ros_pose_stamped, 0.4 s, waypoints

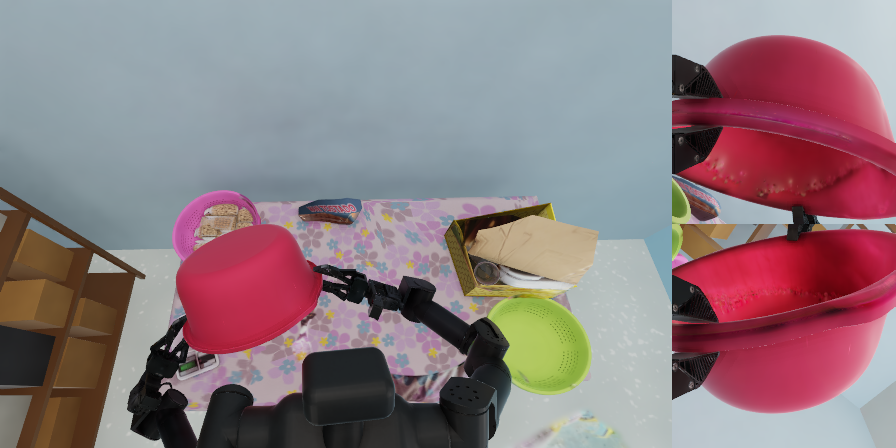R 397 76 339, 25 93 26, 70 -36 62, 26. L 263 439 333, 80 -54 26, -29 -73 -62, 24. Camera 65 -3 1370, 44 1 -90, -1 -100 -2
right_pose: {position: {x: 0.3971, y: 0.0760, z: 0.3389}, orientation: {x: -0.328, y: -0.513, z: -0.756, w: 0.242}}
right_gripper: {position: 0.0255}
left_pose: {position: {x: 0.2631, y: 0.4386, z: 0.3332}, orientation: {x: -0.487, y: 0.364, z: -0.793, w: 0.039}}
left_gripper: {position: 0.0239}

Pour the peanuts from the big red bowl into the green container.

right_pose: {position: {x: 0.3917, y: 0.0751, z: 0.3266}, orientation: {x: -0.322, y: -0.514, z: -0.760, w: 0.233}}
right_gripper: {position: 0.0000}
left_pose: {position: {x: 0.2592, y: 0.4360, z: 0.3245}, orientation: {x: -0.478, y: 0.371, z: -0.795, w: 0.041}}
left_gripper: {position: 0.0000}
